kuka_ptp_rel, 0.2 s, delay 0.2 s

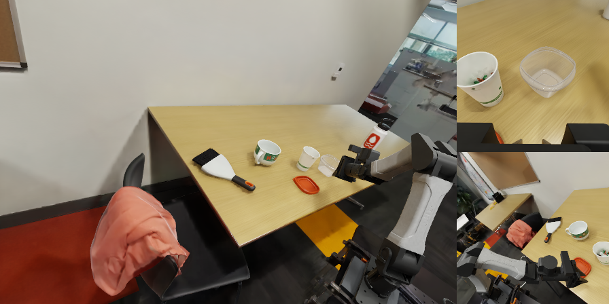R joints -59 121 61 28 -3 0, 439 273 97, 71 48 -52, 55 -83 -2, 25. Camera -640 215 645, 71 43 -55, 65 -70 29

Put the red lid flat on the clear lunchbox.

PTP_REL {A1 -1.66, A2 0.56, A3 -0.90, A4 0.12, A5 -6.88, A6 -4.92}
GRIP(24.9)
